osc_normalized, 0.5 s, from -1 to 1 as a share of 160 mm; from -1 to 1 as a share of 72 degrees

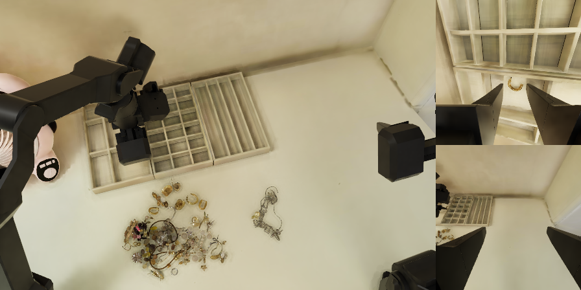R 191 -268 289, 76 15 -64, 20 -98 0, 86. L 375 172 22, 23 7 -97, -95 -19 -24, 32. Camera -60 16 721, 48 -4 -88, -8 -100 0

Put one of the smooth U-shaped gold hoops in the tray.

[0.000, 0.000, 0.000, 0.000, 0.000, 0.000, -1.00, -0.162, -0.036, 0.232, -0.017, 0.023, 0.088, 0.39]
